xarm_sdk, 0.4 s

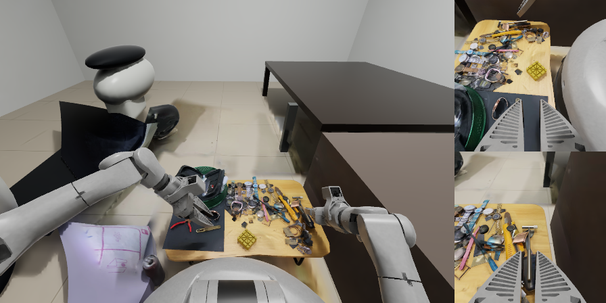R 528 -331 83, 67 1 -74, 1 -100 0, 25. L 446 91 130, 5 -53 -85, -100 -9 0, 32. Base. Camera 39 25 738, 81 0 -58, 0 -100 1
right.set_servo_cartesian([527.5, -331.0, 82.5, -179.9, -42.0, 0.6])
right.set_gripper_position(175)
left.set_servo_cartesian([446.4, 91.1, 130.2, -179.7, -32.3, -85.1])
left.set_gripper_position(229)
base.move(0.0, 0.0, 0.0)

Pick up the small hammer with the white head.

right.set_servo_cartesian([540.0, -334.2, 72.1, -180.1, -41.4, 1.2])
right.set_gripper_position(181)
left.set_servo_cartesian([446.4, 91.1, 130.3, -179.6, -32.4, -85.2])
left.set_gripper_position(239)
base.move(-0.1, 0.0, 0.0)
